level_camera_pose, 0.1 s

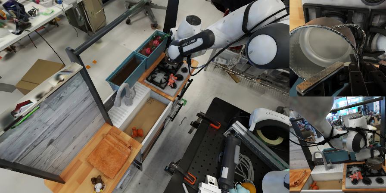R 158 735 754, -16 95 27, -50 16 -85, 6. Camera 841, 0 84 54, 100 0 0
R540684439484595527450516415006

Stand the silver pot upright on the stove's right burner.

R538687438484595525453515413000
